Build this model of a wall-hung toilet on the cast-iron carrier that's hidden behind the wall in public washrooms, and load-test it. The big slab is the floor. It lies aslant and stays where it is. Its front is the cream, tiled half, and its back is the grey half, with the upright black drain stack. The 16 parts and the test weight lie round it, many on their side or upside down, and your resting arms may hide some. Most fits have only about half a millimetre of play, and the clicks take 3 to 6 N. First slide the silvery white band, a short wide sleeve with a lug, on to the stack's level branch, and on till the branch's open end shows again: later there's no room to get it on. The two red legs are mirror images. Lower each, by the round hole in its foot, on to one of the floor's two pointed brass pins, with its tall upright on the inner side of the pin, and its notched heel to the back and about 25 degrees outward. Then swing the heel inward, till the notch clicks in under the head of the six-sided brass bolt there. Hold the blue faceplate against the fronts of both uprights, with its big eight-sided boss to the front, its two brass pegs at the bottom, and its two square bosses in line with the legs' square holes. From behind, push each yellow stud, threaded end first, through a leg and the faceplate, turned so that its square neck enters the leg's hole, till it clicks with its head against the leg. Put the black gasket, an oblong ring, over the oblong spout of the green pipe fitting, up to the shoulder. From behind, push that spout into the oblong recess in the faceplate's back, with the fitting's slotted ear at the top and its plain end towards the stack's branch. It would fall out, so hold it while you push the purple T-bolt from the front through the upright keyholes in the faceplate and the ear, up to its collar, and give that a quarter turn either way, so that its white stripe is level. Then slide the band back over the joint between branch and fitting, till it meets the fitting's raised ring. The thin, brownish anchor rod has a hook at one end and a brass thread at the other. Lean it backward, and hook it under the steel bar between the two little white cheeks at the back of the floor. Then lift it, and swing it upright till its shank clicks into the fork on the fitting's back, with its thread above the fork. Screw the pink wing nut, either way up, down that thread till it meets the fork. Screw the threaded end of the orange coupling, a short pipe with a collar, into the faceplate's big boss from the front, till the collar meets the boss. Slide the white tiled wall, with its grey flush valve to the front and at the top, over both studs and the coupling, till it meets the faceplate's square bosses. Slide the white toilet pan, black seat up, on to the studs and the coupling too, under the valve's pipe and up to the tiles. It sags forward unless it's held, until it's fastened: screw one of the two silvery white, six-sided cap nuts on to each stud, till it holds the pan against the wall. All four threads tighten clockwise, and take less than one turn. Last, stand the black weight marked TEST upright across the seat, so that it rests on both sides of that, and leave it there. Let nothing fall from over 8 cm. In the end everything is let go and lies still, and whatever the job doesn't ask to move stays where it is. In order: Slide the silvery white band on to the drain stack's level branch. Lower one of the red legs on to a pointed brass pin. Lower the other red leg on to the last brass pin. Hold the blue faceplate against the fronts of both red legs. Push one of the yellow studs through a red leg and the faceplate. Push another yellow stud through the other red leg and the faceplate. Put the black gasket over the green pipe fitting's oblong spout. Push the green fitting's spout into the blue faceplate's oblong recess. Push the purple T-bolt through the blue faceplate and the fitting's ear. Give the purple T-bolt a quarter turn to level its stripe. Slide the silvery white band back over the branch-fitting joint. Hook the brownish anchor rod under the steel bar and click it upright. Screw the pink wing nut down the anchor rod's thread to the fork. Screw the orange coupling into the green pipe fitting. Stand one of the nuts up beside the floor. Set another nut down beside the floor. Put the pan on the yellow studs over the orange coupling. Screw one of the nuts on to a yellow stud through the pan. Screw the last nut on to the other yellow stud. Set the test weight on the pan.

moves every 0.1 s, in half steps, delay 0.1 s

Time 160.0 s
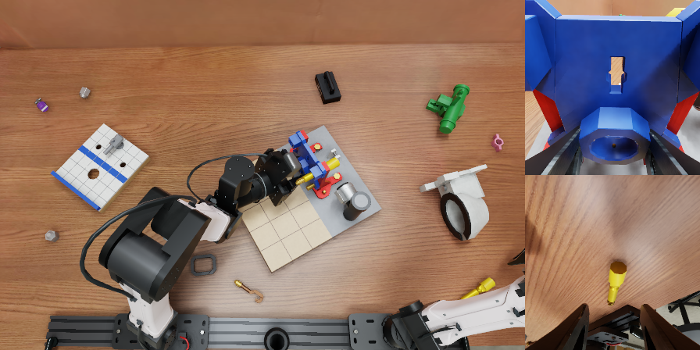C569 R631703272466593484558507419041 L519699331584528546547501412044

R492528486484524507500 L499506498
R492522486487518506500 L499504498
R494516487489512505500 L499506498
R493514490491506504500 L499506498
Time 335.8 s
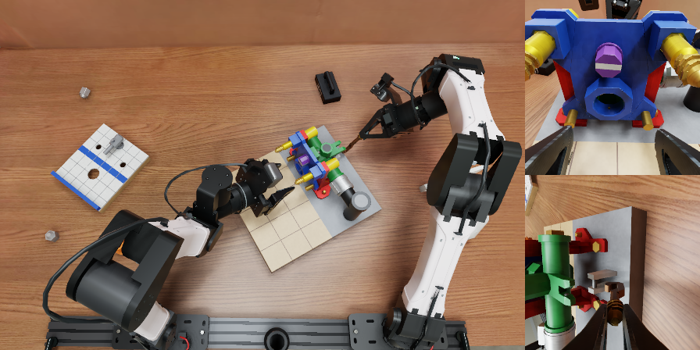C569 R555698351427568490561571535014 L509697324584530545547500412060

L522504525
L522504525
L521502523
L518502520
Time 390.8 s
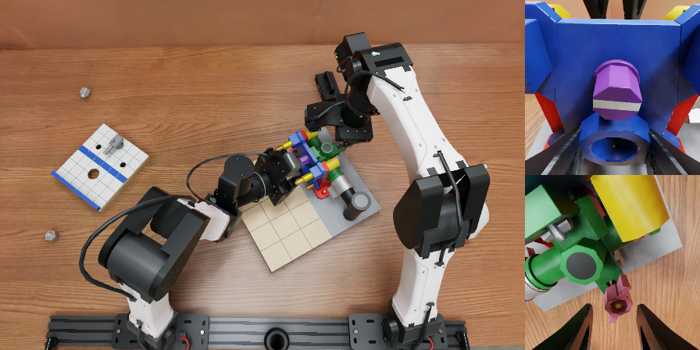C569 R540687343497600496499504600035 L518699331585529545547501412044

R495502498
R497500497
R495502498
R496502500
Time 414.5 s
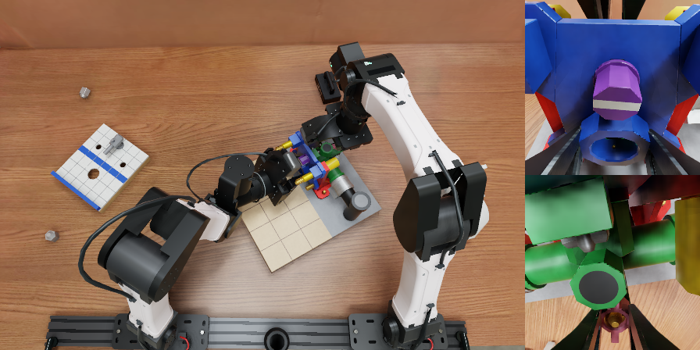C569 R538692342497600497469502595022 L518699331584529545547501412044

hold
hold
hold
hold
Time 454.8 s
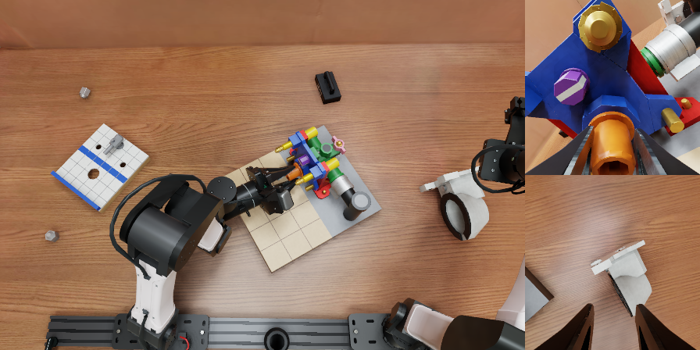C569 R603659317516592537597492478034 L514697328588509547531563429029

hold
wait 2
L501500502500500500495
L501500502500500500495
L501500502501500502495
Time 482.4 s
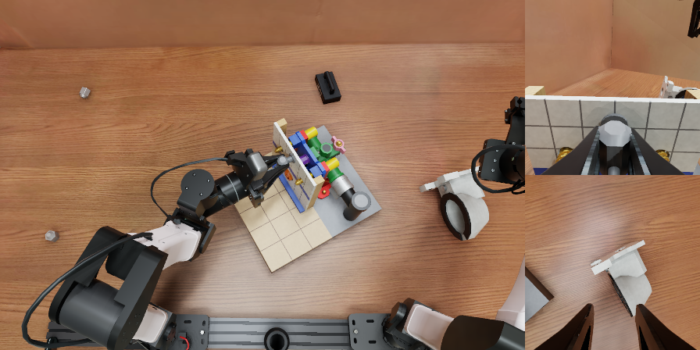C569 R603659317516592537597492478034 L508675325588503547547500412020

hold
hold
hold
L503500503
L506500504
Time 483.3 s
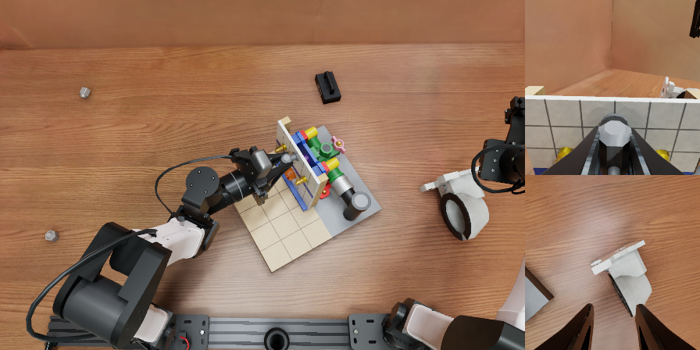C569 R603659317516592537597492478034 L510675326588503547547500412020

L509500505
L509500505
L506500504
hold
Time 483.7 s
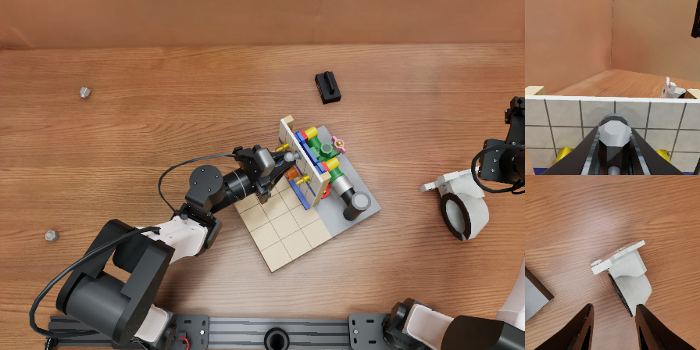C569 R603659317516592537597492478034 L511675327588503547547500412020

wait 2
L502500499
L503498497
L501498497
L501500497
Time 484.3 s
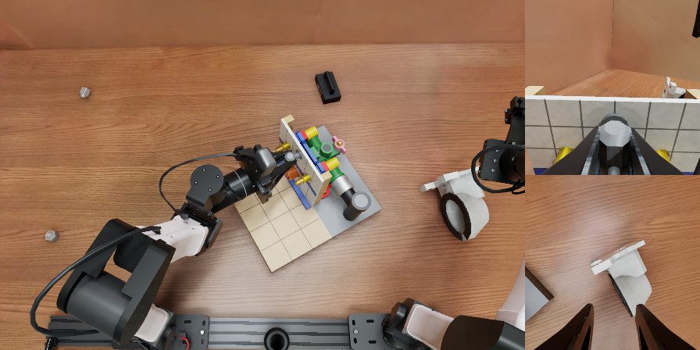C569 R603659317516592537597492478034 L511675327588503548548500412020

L500498496500502500514
L500500496500502500514
L500500496500502500512
L497508493
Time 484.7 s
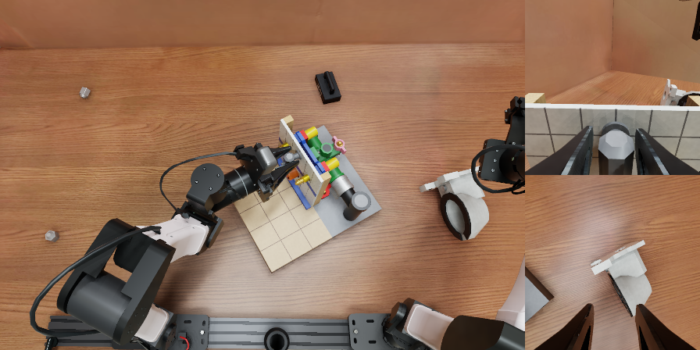C569 R603659317516592537597492478034 L512674327588502548548501412032

L497508493
L497508493
L479508488
L463508482
L459510477
L458508480
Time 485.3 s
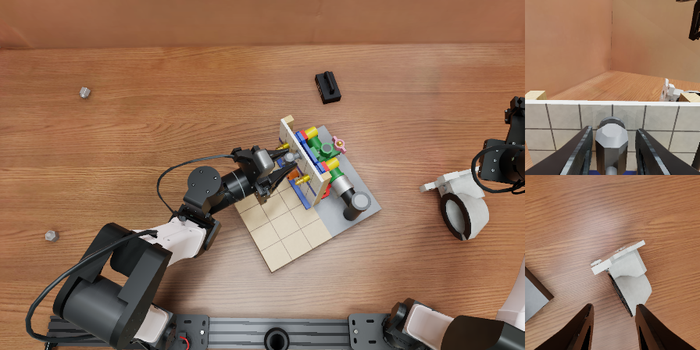C569 R603659317516592537597492478034 L509674326588502547547501412033

L464510479
L469508479
L474508481
L476508485
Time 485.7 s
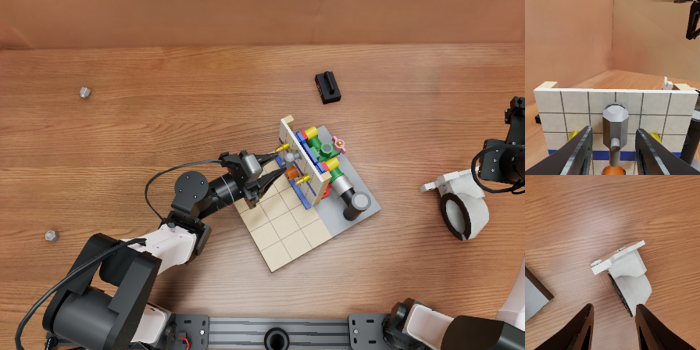C569 R603659317516592537597492478034 L505674324588502547547501412033

L476508485
L476510485
L478510486
L483510488
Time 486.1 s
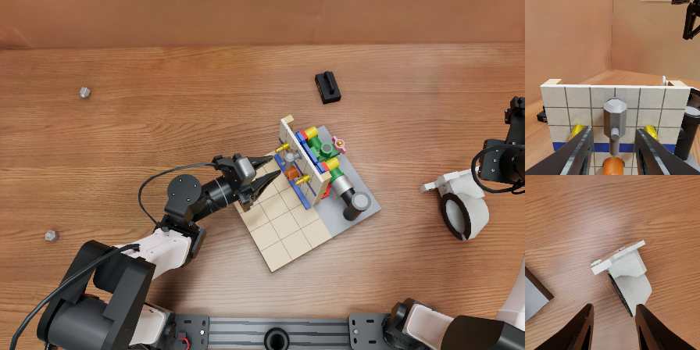C569 R603659317516592537597492478034 L502674322588502547547501412033

L487510491
L490508493
L489508494
L489508496
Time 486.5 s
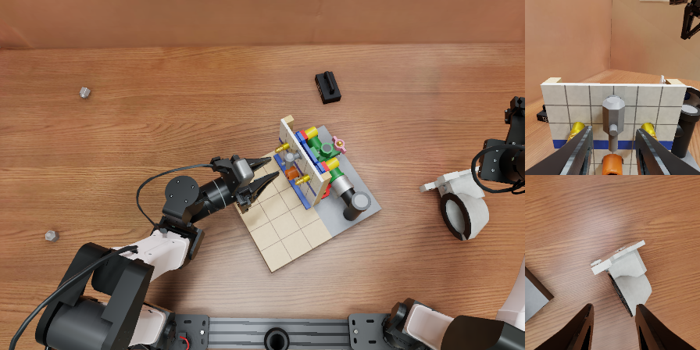C569 R603659317516592537597492478034 L501674322588502547547501412033

L491508495
L494508496
L497506497
L497504499
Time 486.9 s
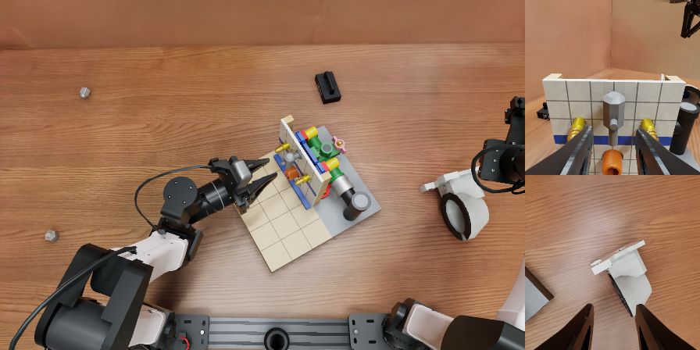C569 R603659317516592537597492478034 L500675321588503547547501412033

hold
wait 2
L481486497497492503500
L463470495492486506500
L438458499494480507500
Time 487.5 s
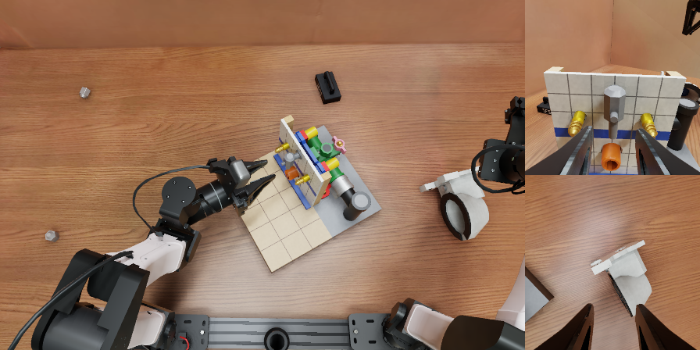C569 R603659317516592537597492478034 L499675320588506548548498412033

L425458510499480507500
L436474514499484507500
L439482515501490508500
L434482519501492508500
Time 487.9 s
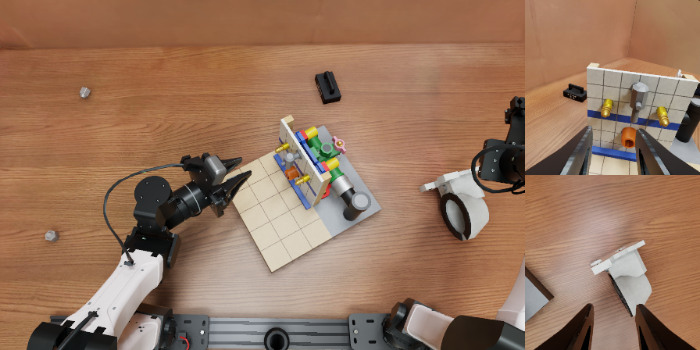C569 R603659317516592537597492478034 L486672320581513557558494419033

L426478525501492508500
L455470518507498506500
L458472519510500507500
L446480522507498506500
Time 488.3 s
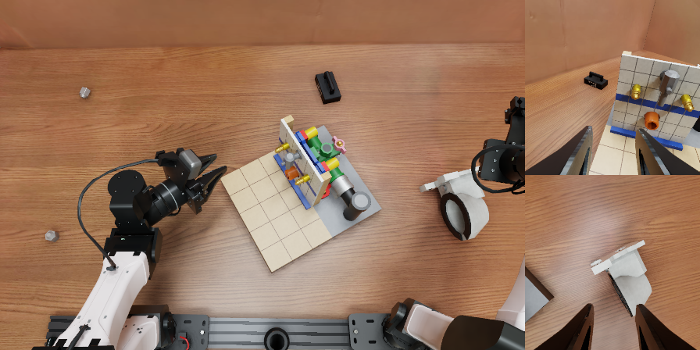C569 R603659317516592537597492478034 L474673323576519563565492424033

L428484530505494506500
L453486523505500506500
L456492524503502507500
L447494528503500507500
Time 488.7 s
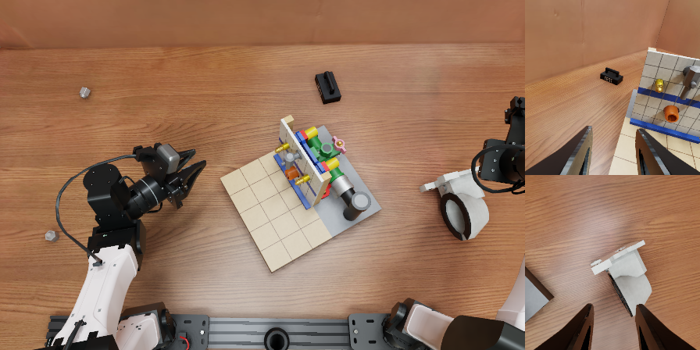C569 R603659317516592537597492478034 L463673326572521566569492428033

L428498535501496508500
L452492526506500508500
L453494528508502507506
L444498532506502508506
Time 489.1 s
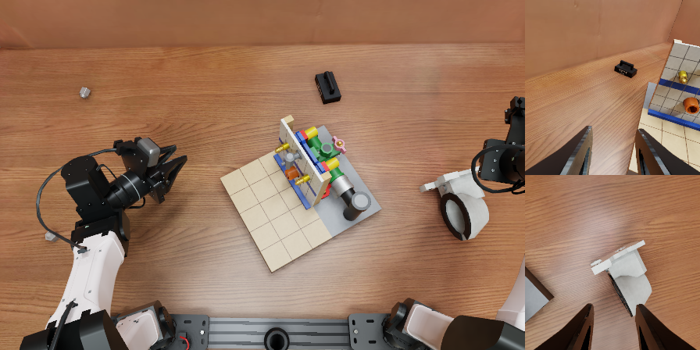C569 R603659317516592537597492478034 L453675329568525569572492431034

L427506537501498508500
L451496529506500508500
L451494529509500509500
L442500533504500509500
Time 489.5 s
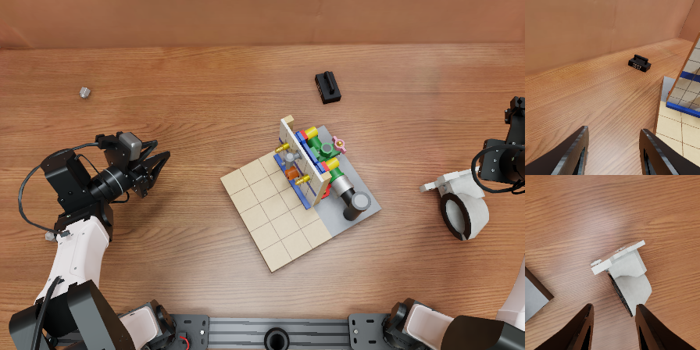C569 R603659317516592537597492478034 L443678333565528571575492434038

L424508541501496508500
L449502532506500508500
L449502532506500508500
L443506534503500507500
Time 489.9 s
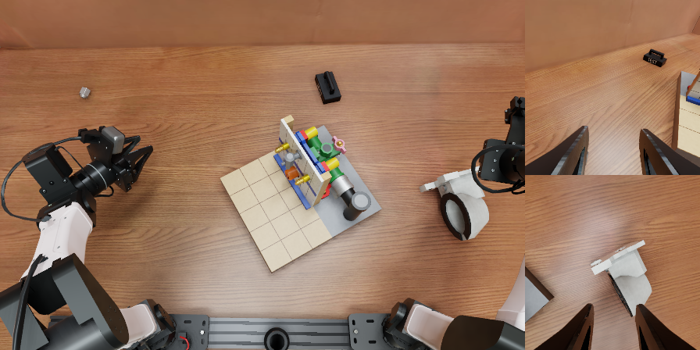C569 R603659317516592537597492478034 L433680337562531572578492438038

L425512543501496508500
L449508532503500507500
L447508533503498507505
L440512538501498508505
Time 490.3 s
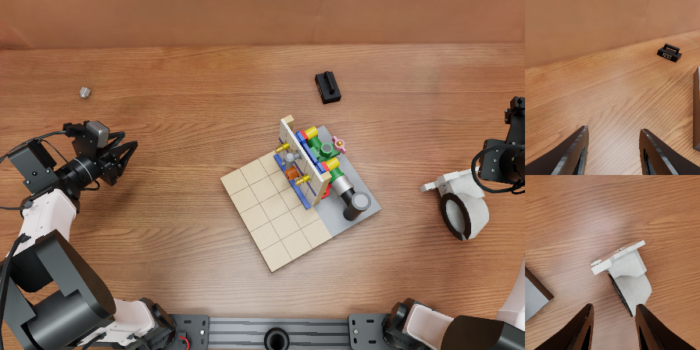C569 R603659317516592537597492478034 L423683341558534574580492440039

L423518544499494507500
L445514534501496508500
L443516534500496509500
L435520540498494510500
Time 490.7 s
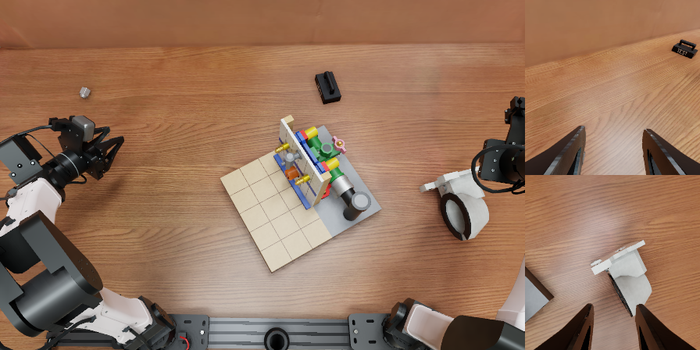C569 R603659317516592537597492478034 L414686345556536575582493443043

L418528548498492510500
L441524534497494508500
L443526534497494508500
L436526542495492509500
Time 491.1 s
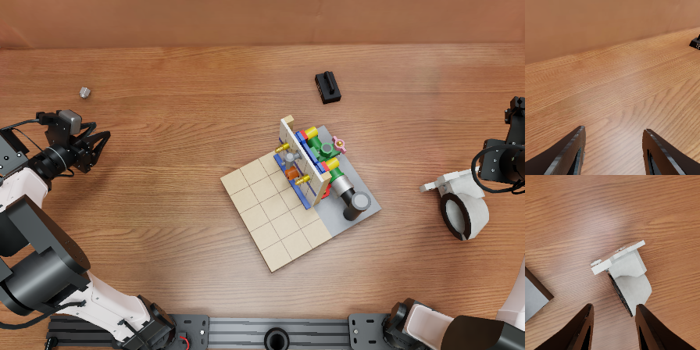C569 R603659317516592537597492478034 L404689350552538576584494446043

L421532549493490510500
L441528535494492507500
L442530537495492509500
L438532543495490509500
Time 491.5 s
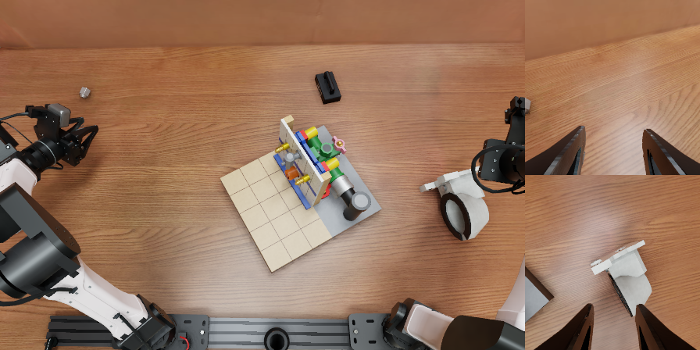C569 R603659317516592537597492478034 L395693355548541578586495450043

L424538550493488510500
L443534534492490506500
L445536538492490506500
L442538546492488506500
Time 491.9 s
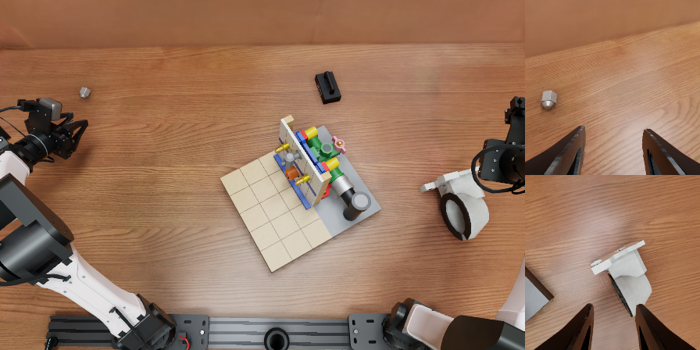C569 R603659317516592537597492478034 L386697361542545579589497454043

L431546556490486507500
L439554558487484506500
L451552557487482506500
L463546554487484506500
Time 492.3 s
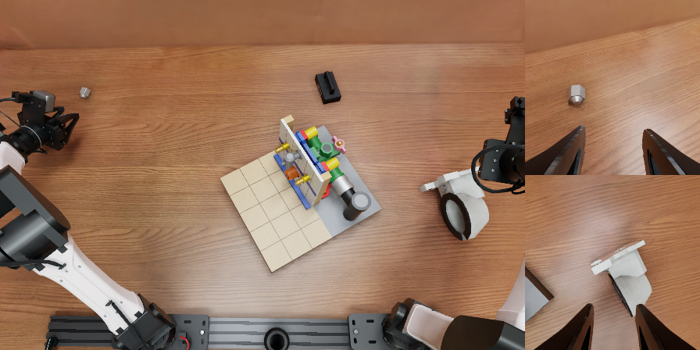C569 R603659317516592537597492478034 L377702368536549580591500459043

L471540548489486505500
L484532542491490504500
L496530539492492501500
L499528538492494501500
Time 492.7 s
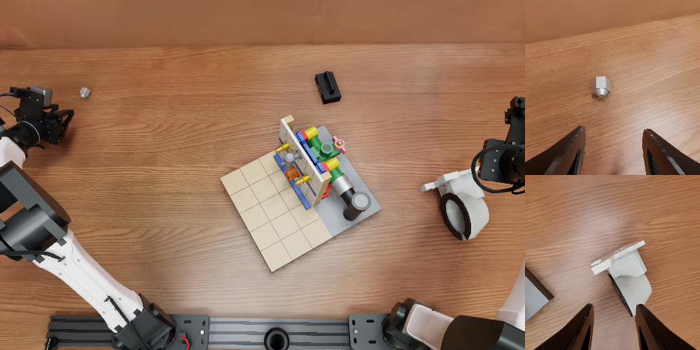C569 R603659317516592537597492478034 L371707373529553580594500466043

L501528537495494502500
L502526534495494502500
L503526531495494502500
L503526531495494502500
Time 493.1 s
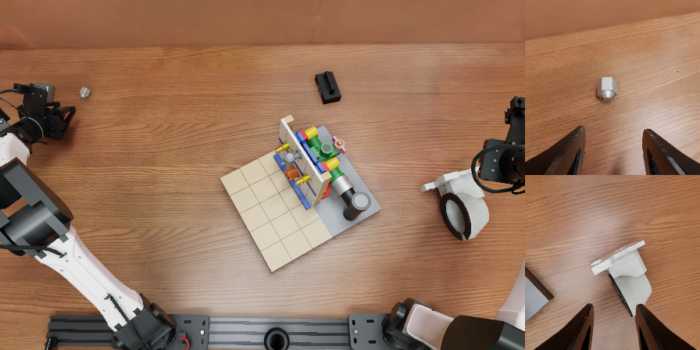C569 R603659317516592537597492478034 L371709376526555580595501469043

L503526531495494502500
L504522529495496502500
L504520524
L503516521
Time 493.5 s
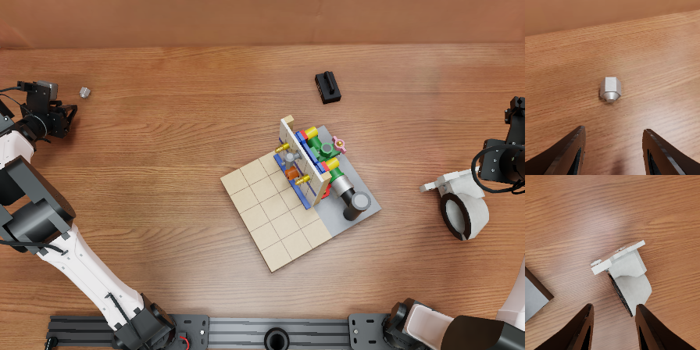C569 R603659317516592537597492478034 L370710378523556579596501471043

L504516518
L506516517
L507516516
L508514512
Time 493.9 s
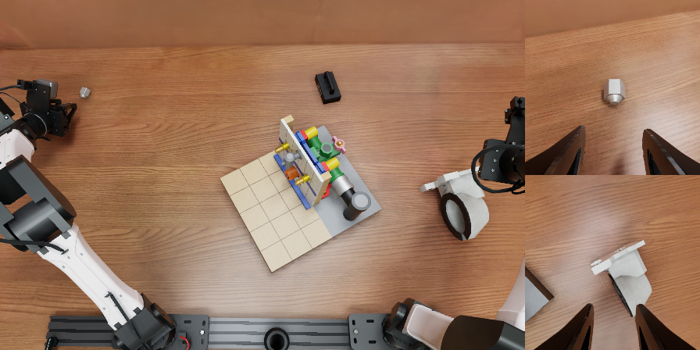C569 R603659317516592537597492478034 L370711379522557579596502472043

L505508506
hold
hold
hold
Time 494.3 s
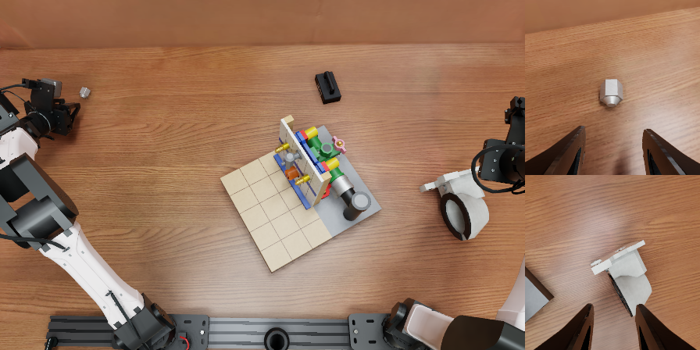C569 R603659317516592537597492478034 L371712380522557579596502472043

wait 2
L503510516502498499510
L507520534504496498510
L512528545504496498505
L516530545
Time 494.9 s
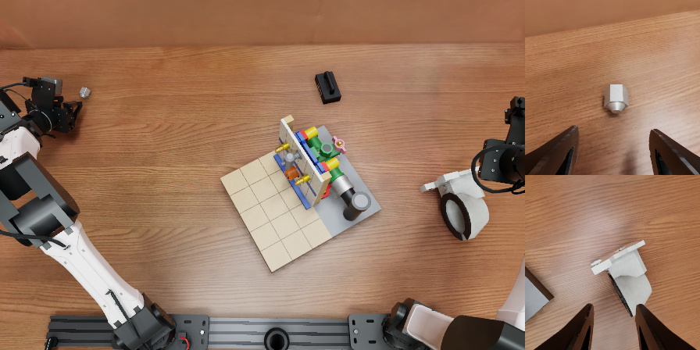C569 R603659317516592537597492478034 L371714383521556580596502473052

L511520534502496499500
L504512529
L500506524
L499508522
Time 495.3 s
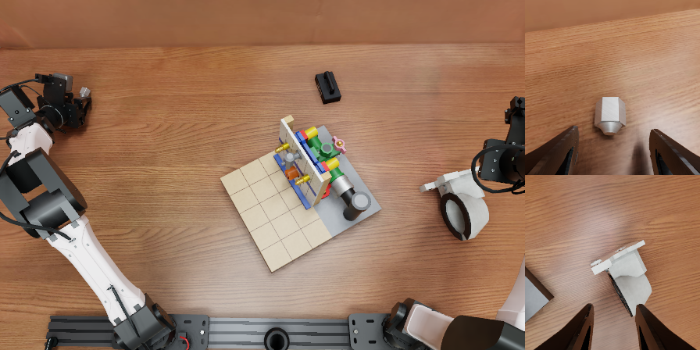C569 R603659317516592537597492478034 L373718388521556580596501473052

L503508521
L503506516
L505506515
L505506515
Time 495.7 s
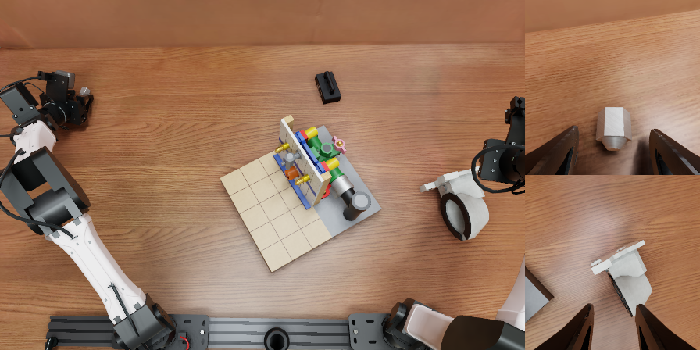C569 R603659317516592537597492478034 L374720392521556581597501474052

L505506515
L503506512
L503502507500500500495
L502500504500500500495
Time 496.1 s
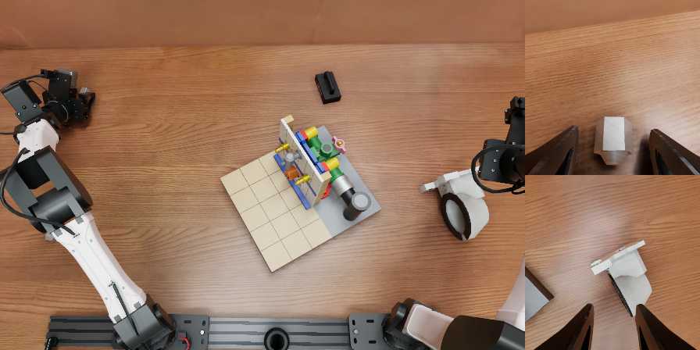C569 R603659317516592537597492478034 L374721394521555581597502474051

hold
hold
hold
hold
L501502502500500500488
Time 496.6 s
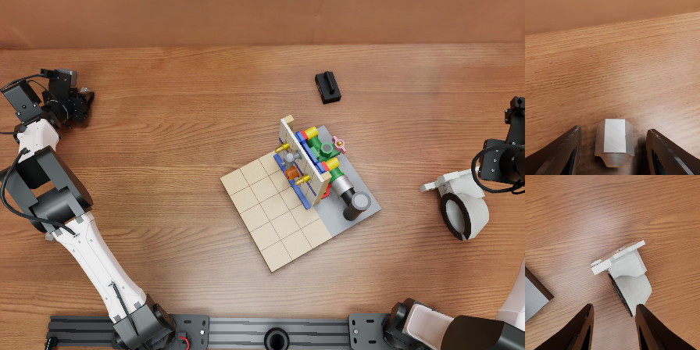C569 R603659317516592537597492478034 L374720394520555581597502474048

L500502500500500500488
L500500500500500500495
hold
hold
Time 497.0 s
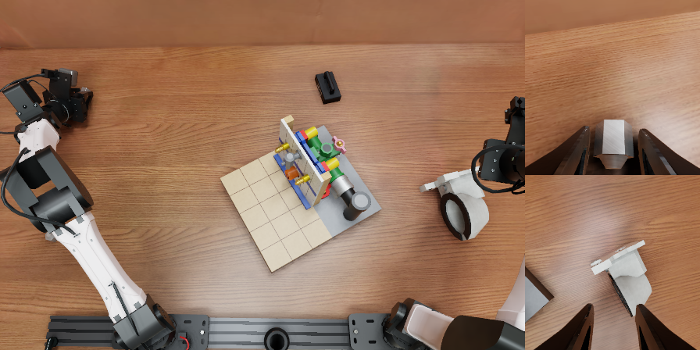C569 R603659317516592537597492478034 L374721394521555581597502474037

hold
L499500498500500500486
L500500500500500500486
L500500500500500500494
hold
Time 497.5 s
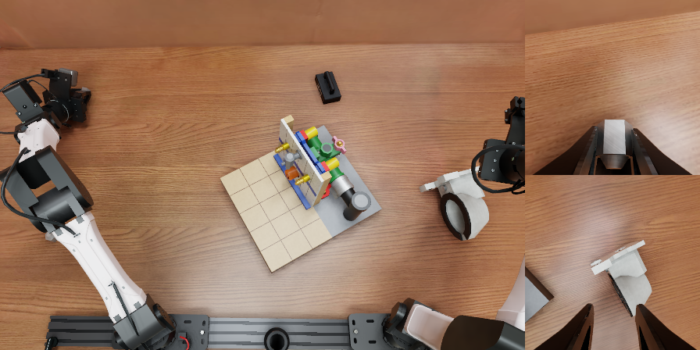C569 R603659317516592537597492478034 L374721394521555581597502474025

hold
hold
L500500500500500500475
L500500500500500500475
L500500500500500500476
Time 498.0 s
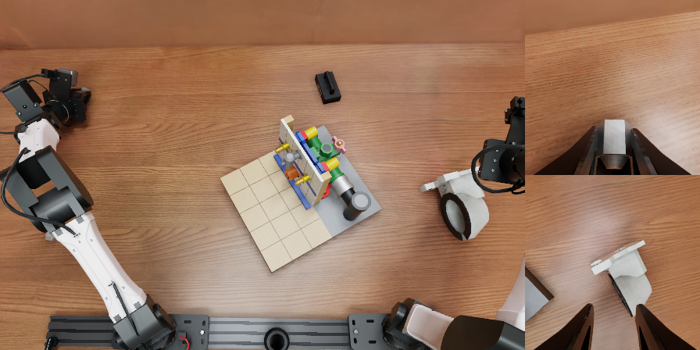C569 R603659317516592537597492478034 L374721394521555581597502474024

L499500498500500500476
L500500500500500500476
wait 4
R485500500495494513500 L497480497
R470500502491488528500 L493462494499500498490
R444494512491484537500 L499448492498504495490
R426490520496482539500 L501436493498506495490
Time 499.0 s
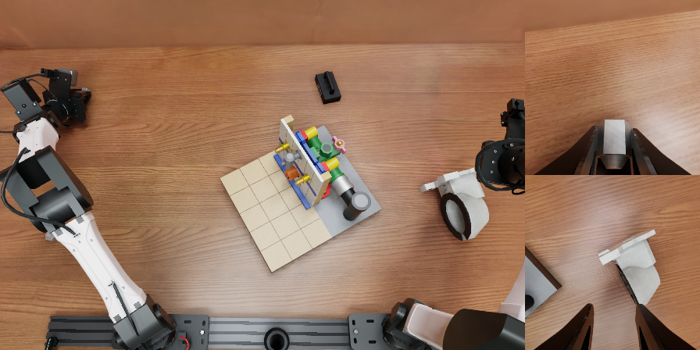C569 R600660315507595531598499480034 L375721393522557579597499474024

R428486520500484533500 L503432497502508495490
R418486522501486530506 L518412496505512496490
R411486521501488530506 L535398491504516494490
R402488520497488532500 L546384486506518493490
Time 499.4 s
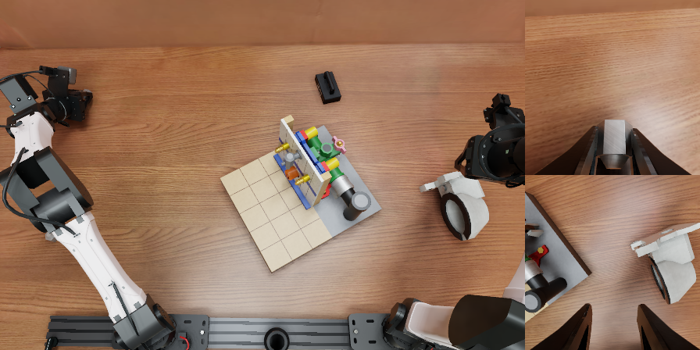C569 R589660316489596527598515488038 L377720390528563573596489473024

R429488517498494525500 L532376499513516501490
R429490517498496525507 L540370497516516502490
R421490514496496526507 L556380488513516499490
R403488513495494528500 L568388476508516494490
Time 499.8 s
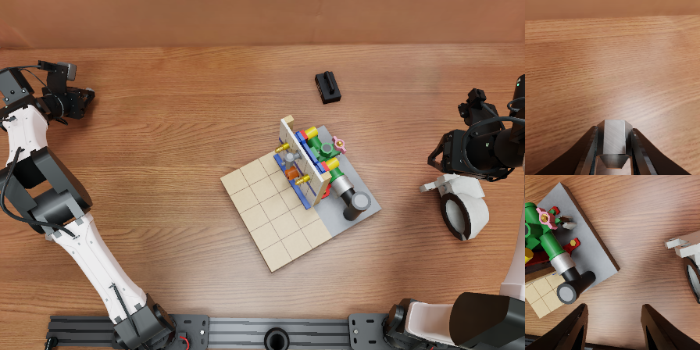C569 R577660318476594523596526493044 L382711388533564570594484469024

R424488512497496523500 L557410476506514495490
R426488511495498524507 L560424473504514494490
R419488510494498525507 L565432464500514491490
R404488511493494527500 L575428457500514489490
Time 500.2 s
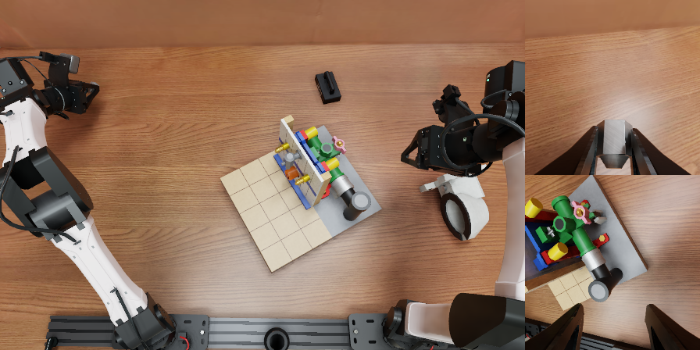C569 R565659319466592520593535496050 L391702384539564567592480466024

R425490510495498522500 L561428470506512493490
R425488510495498524506 L563424469508512494490
R418488513494496527506 L568430461505512491490
R403488513492494530500 L576430455502512490490
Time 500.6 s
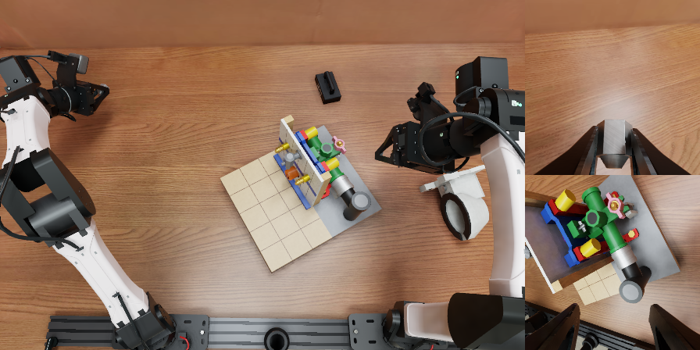C569 R553659319457589515590544498056 L400697380544564563589476462024

R424488512494496525500 L562436467503510492490
R424486510494496527500 L564436467503510492490
R415482512495496528500 L569438458501510488490
R399484510491492533500 L581438450499510487490
